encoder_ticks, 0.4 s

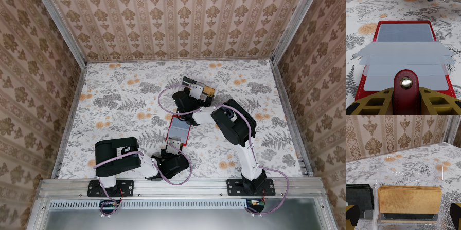R joints 40 123 68 21 68 29, 453 -118 90, 84 -50 -21, -50 -86 5, 94. L joints -78 106 30 29 -55 -40, 200 18 17, 88 -20 -42, -24 -97 -3, 21. Camera -166 -1 954, 49 3 -87, 0 -100 -3
2508,3450,2822,2289,2821,2384,94,1162,3256,2386,2379,1419,1593,21

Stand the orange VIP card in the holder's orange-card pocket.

2555,3365,2829,2120,2869,2479,94,1162,3256,2386,2379,1419,1593,0
